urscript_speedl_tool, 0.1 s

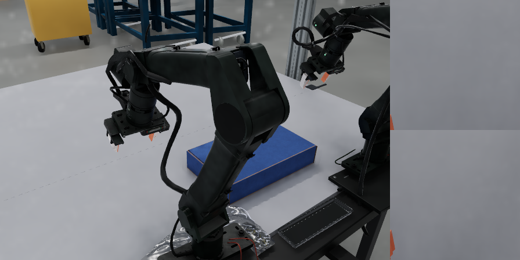R 384 457 1073, -19 91 36, 87 -1 50, 89. L -147 454 712, -25 91 32, 83 3 56, 88. Camera 625, 0 51 86, 100 0 0

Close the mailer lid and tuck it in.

speedl(in_tool([0.000, 0.000, 0.000, 0.00, 0.00, 0.00]), a=5) # right
rq_move(4) # right
speedl(in_tool([-0.002, -0.004, -0.001, 0.00, 0.00, 0.00]), a=5) # left
rq_move(5) # left
